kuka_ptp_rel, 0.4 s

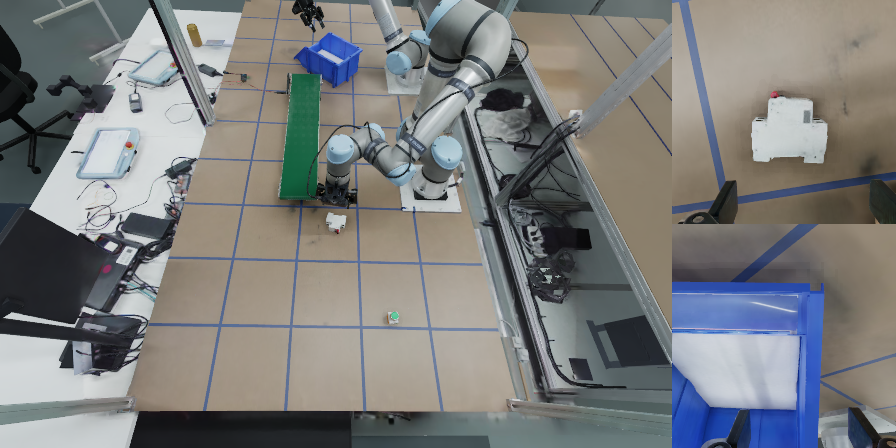R joints 50 -46 62 -59 -86 -1, 515 -604 135, -52 51 -68, -66 -75 -6, 68. L joints -50 -91 -126 -53 90 -41, 405 543 116, 0 0 -100, 99 -15 0, 88. Camera 437 1127 1035, -3 -48 -88, -100 -1 4

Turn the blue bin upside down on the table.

R: PTP_REL {A1 -0.48, A2 4.86, A3 -3.00, A4 5.72, A5 -0.63, A6 -0.64}
R: GRIP(48.3)
